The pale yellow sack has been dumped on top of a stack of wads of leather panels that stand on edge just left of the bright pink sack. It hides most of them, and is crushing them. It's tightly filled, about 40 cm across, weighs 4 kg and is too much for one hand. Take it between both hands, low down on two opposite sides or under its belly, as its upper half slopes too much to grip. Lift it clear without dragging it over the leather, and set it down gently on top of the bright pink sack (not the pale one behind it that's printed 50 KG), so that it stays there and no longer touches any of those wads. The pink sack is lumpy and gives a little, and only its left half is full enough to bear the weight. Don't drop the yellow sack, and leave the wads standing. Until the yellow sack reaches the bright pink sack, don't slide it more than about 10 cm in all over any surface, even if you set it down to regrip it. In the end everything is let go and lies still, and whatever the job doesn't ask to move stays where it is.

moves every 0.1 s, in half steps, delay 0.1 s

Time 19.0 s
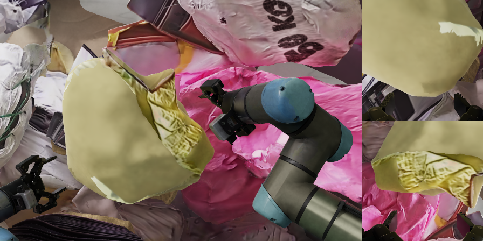C585 R517731278464593505439472574088 L412768238553575538527528408087

R499532506495496511500 L497506492497492510500
R499534506495496511500 L496508494498492508500
R501534507495496511500 L497508492498492508500
R501532507495496511500 L496508494498492508500
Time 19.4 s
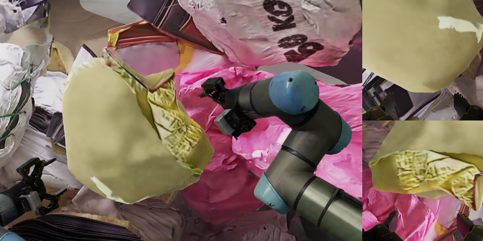C585 R516736279457590501439471574088 L412769237547579540530529409087

R498530508495496511500 L503512499496494507500
R495532506492496512500 L506516505496496507500
R493532505491498513500 L511520510497496505500
R496534504491498513500 L513522511497498505500
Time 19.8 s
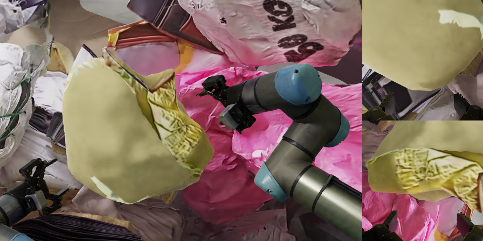C585 R516742280451587496440469574088 L412771237542581540531529409087

R496532504494496513500 L513522511497498505500
R496532504494496513500 L513524511496498507500
R496520503496496509500 L508516506
R495522502496498509500 L508518506
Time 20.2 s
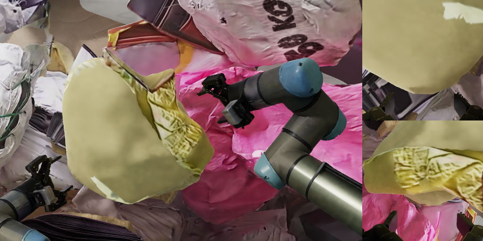C585 R515747281444582491441468574088 L414775239538584540531529410087

R491524500495496511500 L507520508
R487530503491496513500 L508526511502500496500
R490532502491496513500 L508526511
R487530503491496513500 L508526511
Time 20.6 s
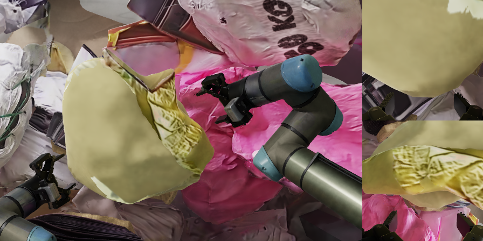C585 R513752282439578487441467574088 L415778240538584540532529410087

R490526502494496513500 L506522510
R487524500494496513500 L509522509500500496500
R483522498493496514500 L507522508501502494500
R479526496492496516500 L507524508501502494500
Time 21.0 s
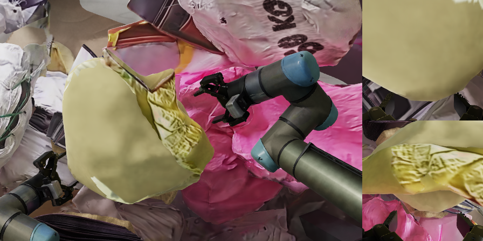C585 R511757282433572482442465574088 L416782242539583540532529410087

R481524497490496515500 L506524510503502495500
R481524497493496514500 L508522511
R487514498495498511500 L505516507
R487512496496498507500 L506512505500502496500
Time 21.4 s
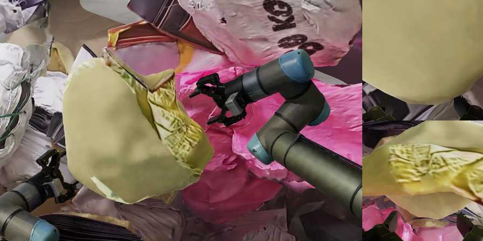C585 R508761281427564476444464574088 L417786243542581541532529410087

R485508495495498506500 L506512505
R481510493495498506500 L507514508501502494500
R481508493496498509500 L506512505
R483506494496498507500 L506512505502500496500
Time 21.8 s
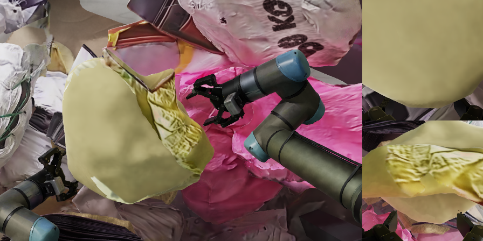C585 R506763280425561474445464575088 L418788244544580541532528410087

R485506495496498507500 L504510504
R487504494 L506510505502502496500
R487506494497498505500 L506508505
R491504496 L504506504
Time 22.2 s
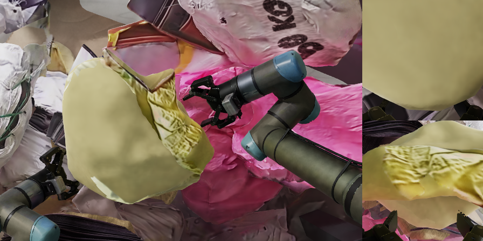C585 R503764279423557472445463575088 L419789245545579541532529410087

R493502496 L504506502
R495498497 L504504502501500498500
R491498496 L504506502
R491500496 L505506503
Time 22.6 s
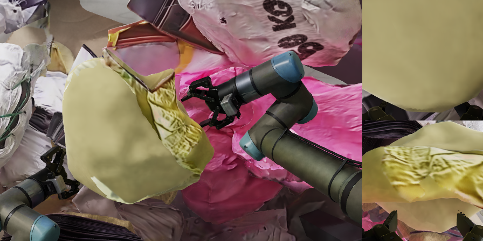C585 R502765279422556471445463575088 L419790245546579541531529410087

R491500496 L504506502
R493500496 L504504502499500497500
R493498496 L504504502
R493500496 L504504502
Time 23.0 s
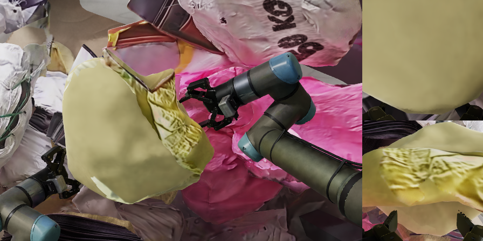C585 R501765278422556471445463575088 L419790246547578541532529410087

R493500496 L504504502
R493500496 L504504502501500498500
R495500497499500502500 L505504503
R493500496 L504502502
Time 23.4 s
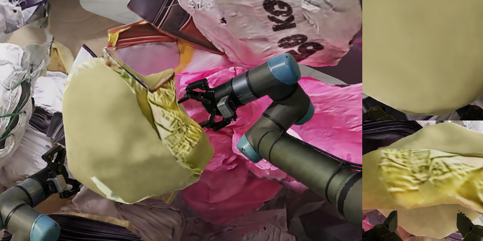C585 R500765278422556471445463575088 L420791246547578541532529410087

R493500496 L502502501
R493498496 L504502502
R495500497 L504504502501500498500
R495500497 L504502502
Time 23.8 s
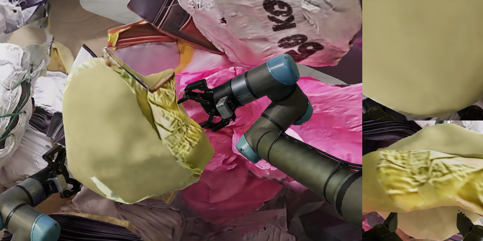C585 R499765277422555471446463575088 L420791246547578541532529410087

R495500497
R496500498
hold
hold
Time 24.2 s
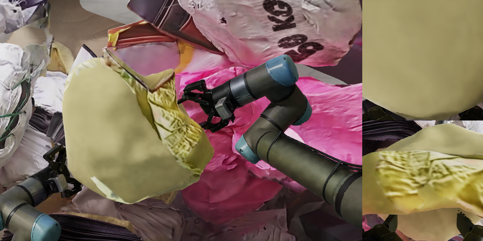C585 R498765277422555471446463575088 L421791246548577542532529410087

hold
L502500501
L504500502
L505500503
L505500503
L506500501
L506500501
L506500501
